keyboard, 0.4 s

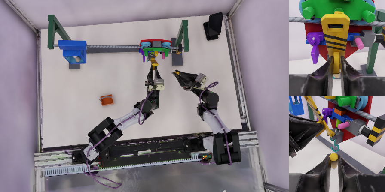R 161 1124 326, -76 -26 59, 62 -1 79, 12. L 52 1108 356, 4 -31 95, 100 6 -2, 10. Camera 1391, 1 98 19, 100 -1 0

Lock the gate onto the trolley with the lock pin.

R> x12 L> d2 f4 w2 q1 j1 x10
